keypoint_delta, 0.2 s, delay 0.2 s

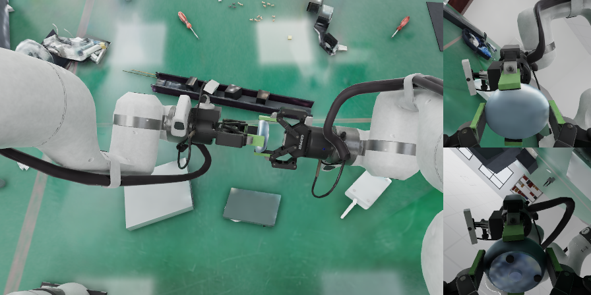R 85 604 322, -99 1 16, -10 71 -70, 80. L 96 598 316, 99 0 -15, -11 -71 -69, 80. Camera 851, 0 90 43, 100 0 0

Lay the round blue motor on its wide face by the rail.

R500499500496526471504470526 L500502502499491492501507508
